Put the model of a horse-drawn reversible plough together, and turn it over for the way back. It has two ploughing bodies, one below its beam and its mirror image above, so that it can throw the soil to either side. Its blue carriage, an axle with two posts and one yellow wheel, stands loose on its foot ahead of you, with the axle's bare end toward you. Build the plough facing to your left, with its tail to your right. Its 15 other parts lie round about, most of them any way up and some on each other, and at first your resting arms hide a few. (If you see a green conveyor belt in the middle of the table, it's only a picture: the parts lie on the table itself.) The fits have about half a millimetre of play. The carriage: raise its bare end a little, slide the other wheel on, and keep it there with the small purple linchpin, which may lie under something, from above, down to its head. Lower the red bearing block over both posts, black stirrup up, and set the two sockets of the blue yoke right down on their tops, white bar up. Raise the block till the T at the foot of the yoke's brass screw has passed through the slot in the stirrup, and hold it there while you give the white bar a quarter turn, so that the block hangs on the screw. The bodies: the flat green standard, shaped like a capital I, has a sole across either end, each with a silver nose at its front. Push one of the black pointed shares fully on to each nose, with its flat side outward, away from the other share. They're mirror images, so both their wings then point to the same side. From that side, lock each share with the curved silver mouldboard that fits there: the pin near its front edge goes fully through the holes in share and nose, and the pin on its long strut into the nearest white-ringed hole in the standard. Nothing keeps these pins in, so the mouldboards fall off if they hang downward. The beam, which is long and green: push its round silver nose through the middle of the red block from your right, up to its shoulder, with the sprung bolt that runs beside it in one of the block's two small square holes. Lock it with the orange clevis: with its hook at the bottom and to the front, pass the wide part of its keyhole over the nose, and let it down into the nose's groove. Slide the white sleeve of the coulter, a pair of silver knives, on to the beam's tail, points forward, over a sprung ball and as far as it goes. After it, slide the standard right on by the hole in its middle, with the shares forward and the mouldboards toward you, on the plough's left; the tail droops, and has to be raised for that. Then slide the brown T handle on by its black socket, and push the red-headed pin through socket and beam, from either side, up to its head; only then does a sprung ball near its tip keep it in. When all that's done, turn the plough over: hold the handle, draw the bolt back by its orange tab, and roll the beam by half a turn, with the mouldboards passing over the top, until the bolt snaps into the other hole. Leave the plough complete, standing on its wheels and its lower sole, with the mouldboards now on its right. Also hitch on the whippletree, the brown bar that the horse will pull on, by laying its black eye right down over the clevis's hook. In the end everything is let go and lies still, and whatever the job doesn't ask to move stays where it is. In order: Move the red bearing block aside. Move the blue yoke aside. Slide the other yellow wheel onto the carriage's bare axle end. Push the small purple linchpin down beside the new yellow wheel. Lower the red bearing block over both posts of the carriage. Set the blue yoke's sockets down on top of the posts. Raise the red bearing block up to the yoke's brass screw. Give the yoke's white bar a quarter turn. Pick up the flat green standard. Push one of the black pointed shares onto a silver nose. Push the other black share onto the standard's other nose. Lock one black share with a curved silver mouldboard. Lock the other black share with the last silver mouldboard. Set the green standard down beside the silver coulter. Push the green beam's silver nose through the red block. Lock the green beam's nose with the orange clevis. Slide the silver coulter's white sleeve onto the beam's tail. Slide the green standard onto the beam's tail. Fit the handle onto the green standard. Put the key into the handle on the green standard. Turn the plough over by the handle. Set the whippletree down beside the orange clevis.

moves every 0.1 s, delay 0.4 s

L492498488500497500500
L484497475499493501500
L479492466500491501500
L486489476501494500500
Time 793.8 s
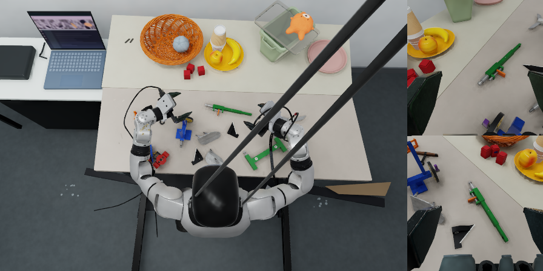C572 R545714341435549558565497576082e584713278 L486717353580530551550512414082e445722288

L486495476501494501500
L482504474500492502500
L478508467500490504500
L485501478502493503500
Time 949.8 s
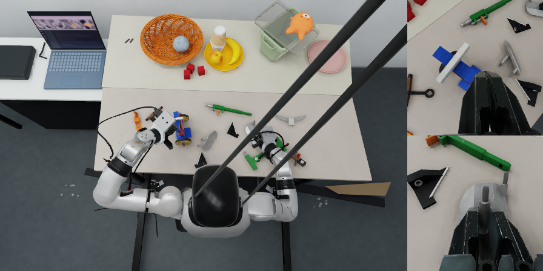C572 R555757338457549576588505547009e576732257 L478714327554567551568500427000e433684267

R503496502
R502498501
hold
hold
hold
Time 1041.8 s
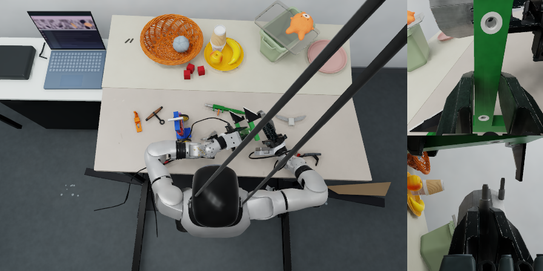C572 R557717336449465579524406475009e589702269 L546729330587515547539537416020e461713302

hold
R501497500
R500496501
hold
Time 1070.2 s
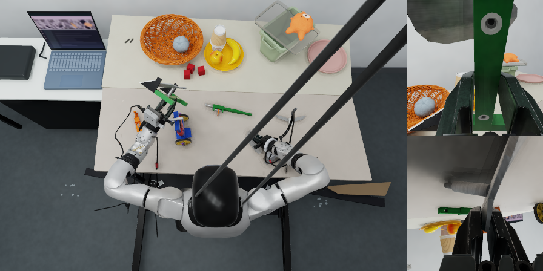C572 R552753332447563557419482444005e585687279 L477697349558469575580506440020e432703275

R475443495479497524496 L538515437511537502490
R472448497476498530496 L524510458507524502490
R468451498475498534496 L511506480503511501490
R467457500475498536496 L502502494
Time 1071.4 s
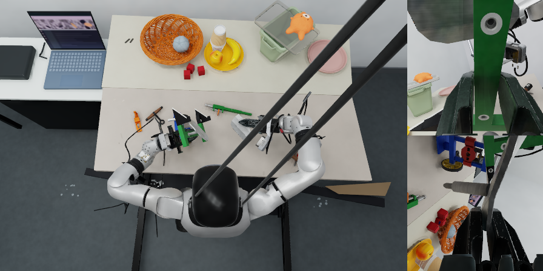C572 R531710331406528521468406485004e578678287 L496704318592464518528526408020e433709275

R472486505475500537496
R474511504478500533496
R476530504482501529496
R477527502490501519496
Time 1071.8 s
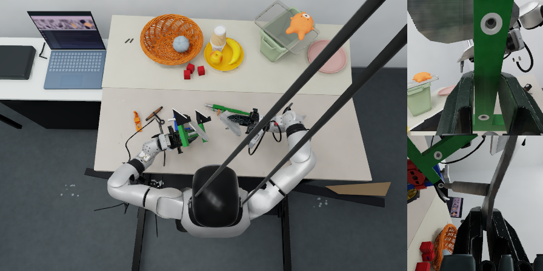C572 R520700332402494517508401515004e574684293 L496704318592464518528525407020e433709275

R477514501499501510496
R487500503502502504496
R494498502501501502496
R500495503e503503498
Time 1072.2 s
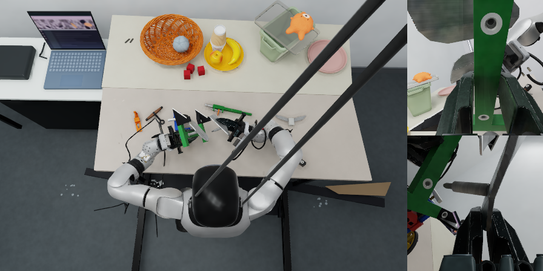C572 R510708331409466522540419543004e569695300 L496704318592464518528525407020e433709275

R500496502e503503498
R500494502501501503496
R500494502501501503496
R500495501
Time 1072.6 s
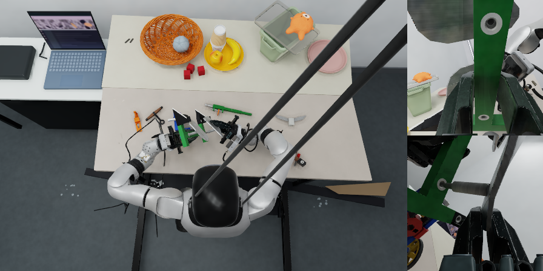C572 R506711331410463523544421543004e565700301 L496704318592464518528525407020e433709275

R499497501
hold
hold
hold
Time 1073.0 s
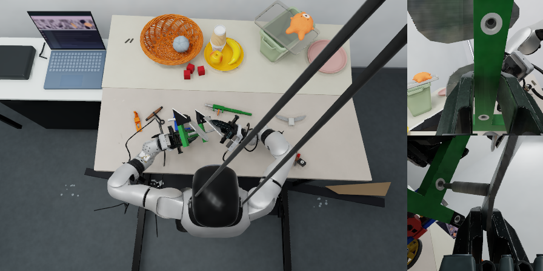C572 R506710332411462523545422543004e566701301 L496704318592464518528525407020e433709275

hold
hold
hold
hold
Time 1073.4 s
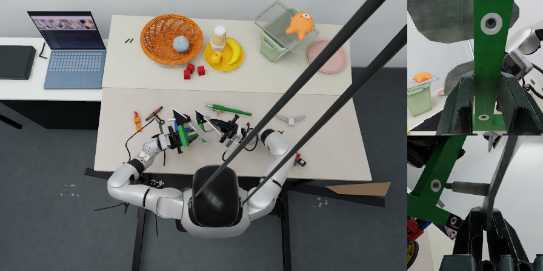C572 R506709332411460524546422542004e566701301 L496704318592464518528525407020e433709275

hold
R498502500500501501496
R496504501500502502496
R495504502500503503496
R497501502500502502496
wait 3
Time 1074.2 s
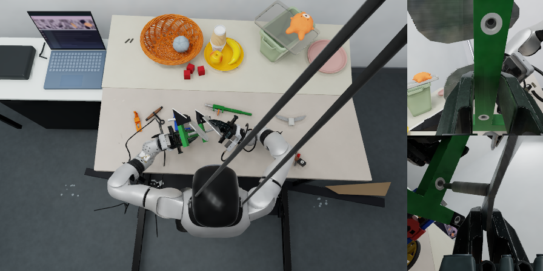C572 R505711332412460525547422542004e565702301 L496704318592464518528525407020e433709275

hold
R500499499
R499499498
hold
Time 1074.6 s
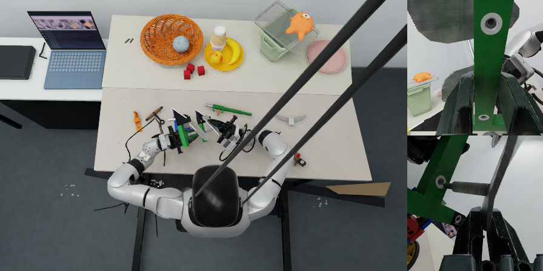C572 R504711333413459526549423541004e565703301 L496704318592464518528525407020e433709275

hold
hold
hold
hold
R499500500
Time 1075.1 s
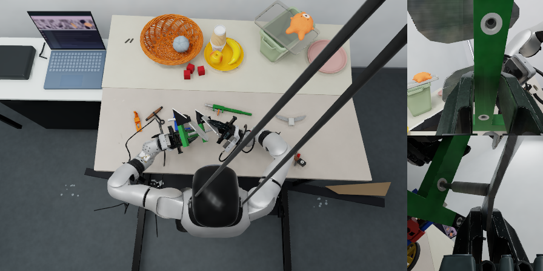C572 R504711332413459526549423542004e565703301 L496704318592464518528525407020e433709275

R498501500
R497502500
R497502499
R496502499
R497502499
R496503499
R496503499
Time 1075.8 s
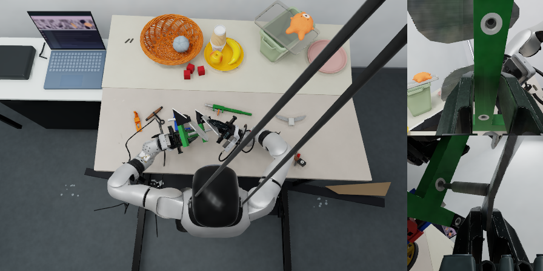C572 R504711332413458526549423541004e565703301 L496704318592464518528525407020e433709275

R496503499
R496504498
R495504497
R496504497
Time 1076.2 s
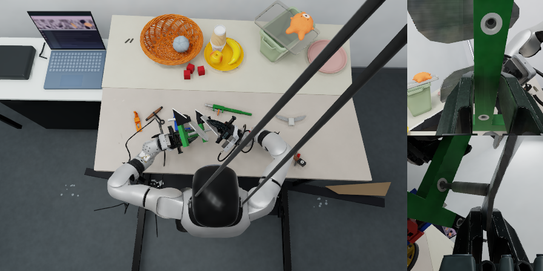C572 R503711332413458527549423541004e565703301 L496704318592464518528525407020e433709275

R496504498
R496504497
R496504497
R496504497
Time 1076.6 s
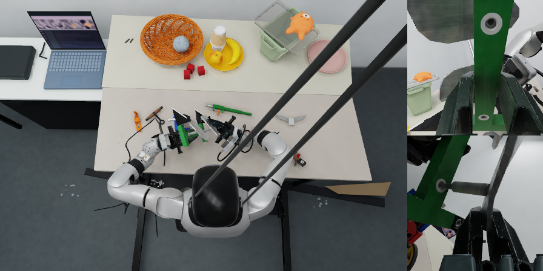C572 R503711333414458527550423540004e565703301 L496704318591464518529525407020e433709275

R497504498
R498504498
R498503498
R498503498
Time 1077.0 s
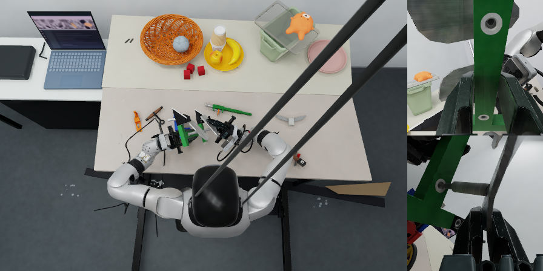C572 R503711333414457527550423540004e564703301 L496705318591464519529525408020e433709275

R497503497
R499502498
R501501498
R502502497499496500496
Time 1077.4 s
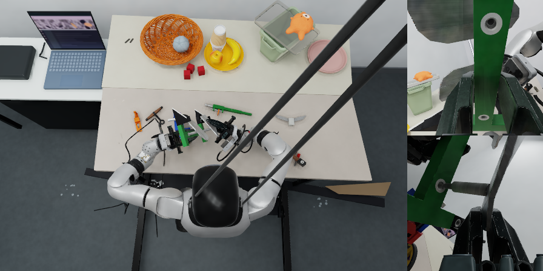C572 R503711333414457527551424540004e564703301 L496705318592464519529525408020e433709275

R502504497499493499496
R500504497499494500496
R499504497499497499496
R498504498
R497504498
R496505497
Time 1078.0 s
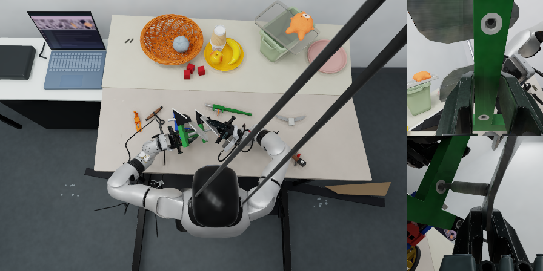C572 R503711332413457524549424543004e564704302 L496705318592464518528525407020e433709275

R495505497
R496505497
R497505497
R497505497
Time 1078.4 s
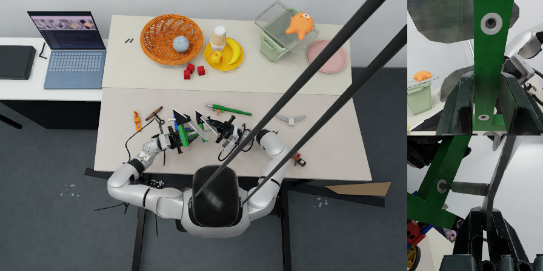C572 R503711333413457524549424543004e563704302 L496705318592464519529525407020e433709275

R497505497
R497504497
R498504498
R498503498
R499503498
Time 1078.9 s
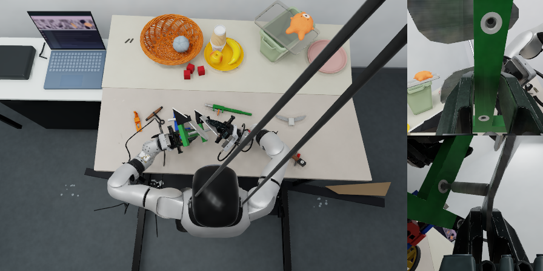C572 R503712333413457524549424542004e563704302 L496705318591464519529525408020e433709275

R499502498
R499502498
R499502498
hold
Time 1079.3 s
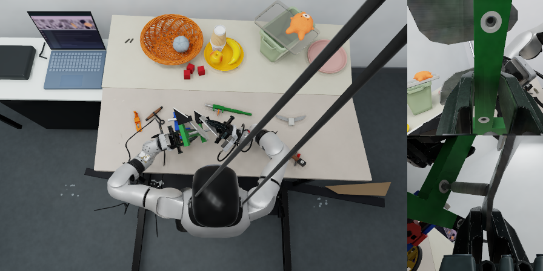C572 R502712332413457524549424543004e563704302 L496705318591464519529525407020e433709275

hold
hold
hold
R502500501
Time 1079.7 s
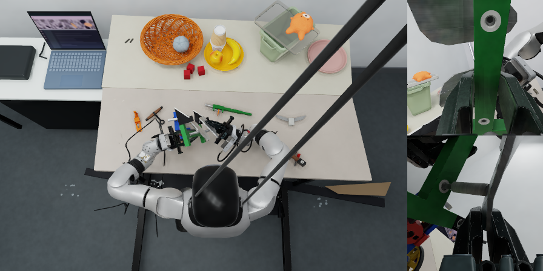C572 R502712332412458524548424543004e562705302 L496705318592464518528525407020e433709275

R504501501
R504500501
R503499500
R502498500 L499499502
R502497501 L499499502
R501497502 L499500502
R501496503 L498500502
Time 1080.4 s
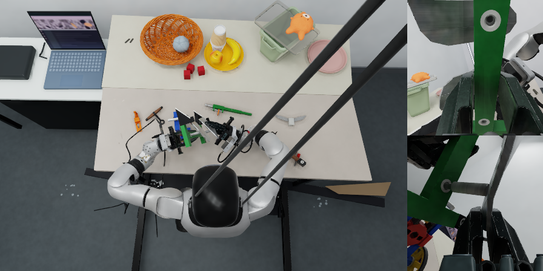C572 R502713331412458523548425545004e563705302 L497705317592464517527526407020e433709275

R501497504 L499500502
R501497504 L499500502
R502499504
R502499504
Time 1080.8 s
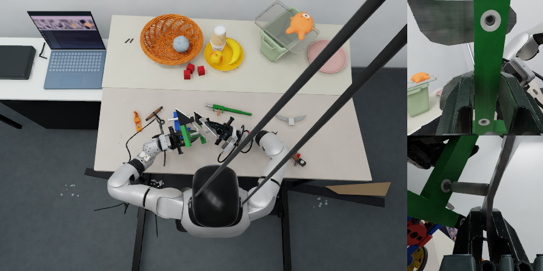C572 R502713331412458523548425545004e563705302 L497705317592464517527525407020e433709275

R503500502
R503500501
R503500500
R502500501
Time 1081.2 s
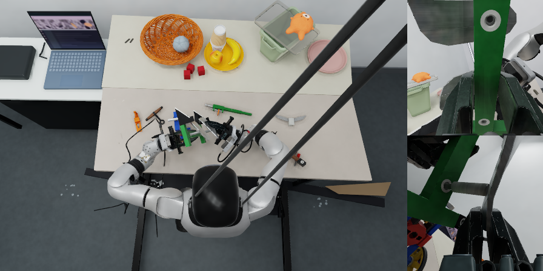C572 R502713332412458523548425545004e562705302 L497705318592464518528525407020e433709275

R502499502
R501499501
R501499501
R501499501
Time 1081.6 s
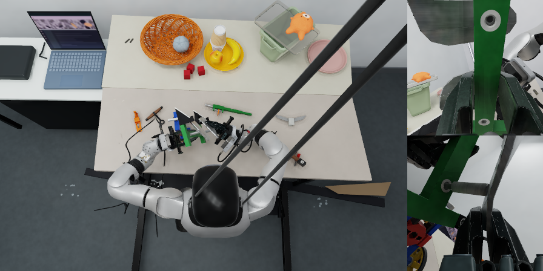C572 R502713332412458523548425545004e562705302 L497705318592464518528525407020e433709275

R502499501
R502499501
R502499501
R502499501
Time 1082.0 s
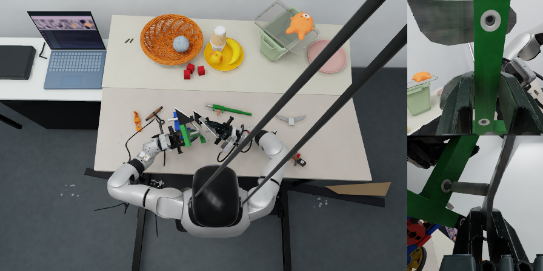C572 R502713332412458523548424544004e562705302 L496705318592464518528525407020e433709275

R502499501
R501499501
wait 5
R503497502501501500496
R506495503501502501496
R508494503501503501496
R507492503500504502496 L501502498
R505492506501504502496 L501503497
R503492508501504503496 L501503498
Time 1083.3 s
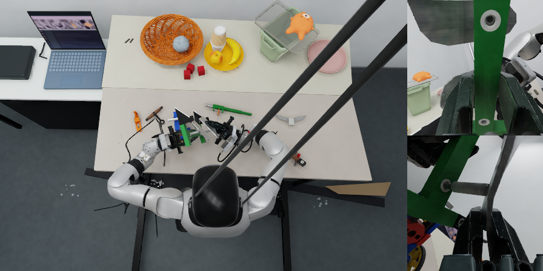C572 R502713332412459523547423543004e563704302 L496704318591464518529525408020e433709275

R501494506500502503496 L501503499
R501494505500502503496 L501503499
R501494504500502503496 L501502499
R500494504500502503496 L500502499
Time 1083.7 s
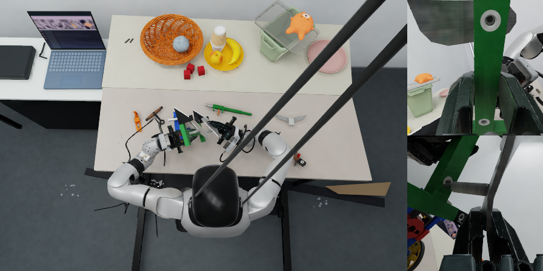C572 R504712332412460524547422542004e565703301 L496704318591463518529526408020e433709275

R500494504500502503496 L500502499
R501495503
R501497502
R500498501
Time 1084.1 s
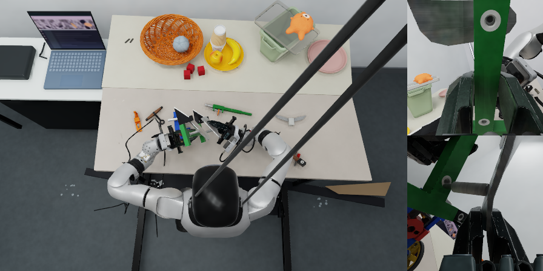C572 R504712332412460524547423542004e565703301 L496704318591463518528526408020e433709275

hold
hold
hold
hold
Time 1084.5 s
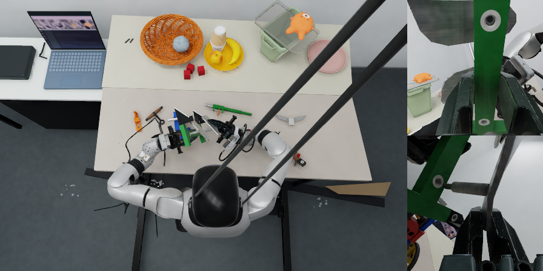C572 R504711333413458526549423542004e564703301 L496704318591464518528526408020e433709275

R499501500499498503496
R498502500499496506496
R498503500498495507497
R499503500498496507496
R500501500499498504496
R501501500
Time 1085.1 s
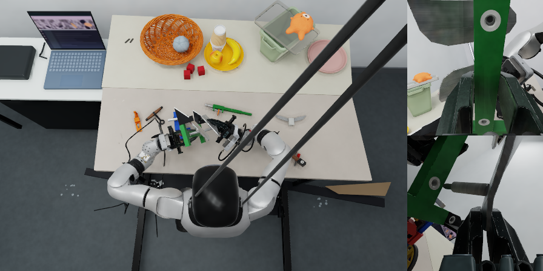C572 R503711333414456525551425543004e563704302 L496704318591464518528525407020e433709275

R502501500
R502501500
R501502500
R502502500
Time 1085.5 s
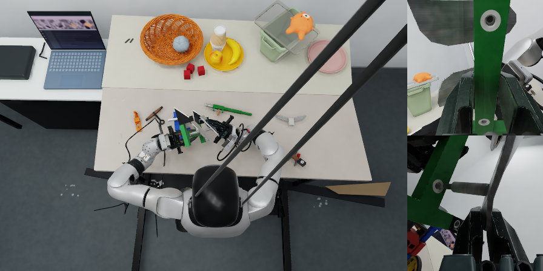C572 R502711333416450522554430546004e559708302 L496704318591464518528525407020e433709275

R502501500
R500501499
hold
hold
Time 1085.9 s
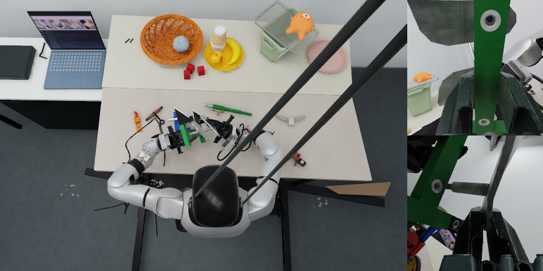C572 R503711333416450522554430546004e559708302 L496704318591464518528525407020e433709275

hold
R499501500
R498502499500500501496
R498502499
R497501499
R497500499
R497500500e501506497
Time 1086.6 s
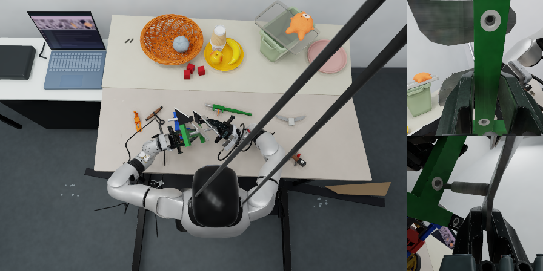C572 R503712333416450523554430546004e559709302 L496704318591464518528525407020e433709275

R497501499e501507497
R497499499
R496499499
R496500499
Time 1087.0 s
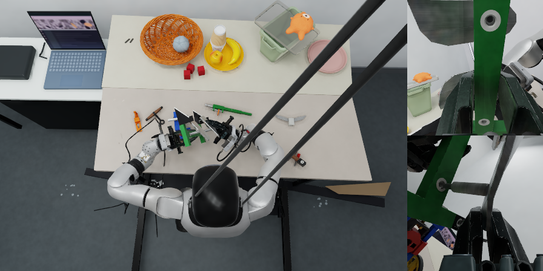C572 R502712333416450522554430546004e559709302 L496704318591464518528525407020e433709275

R496501500
R495501499
R495501498
R496501498
